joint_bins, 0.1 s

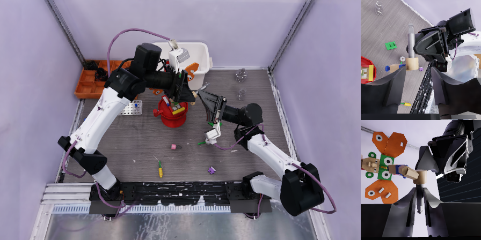R joints 20 65 36 50 -54 -102, 272 -73 373, 22 95 22, -51 -8 85, 14. L joints -39 96 118 -53 35 -10, 258 -30 395, 19 -89 -42, -81 -38 44, 48. Camera -171 7 968, 49 -1 -87, -1 -100 0

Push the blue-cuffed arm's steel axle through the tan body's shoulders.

128 128 128 128 128 128 0 128 128 128 128 128 128 142
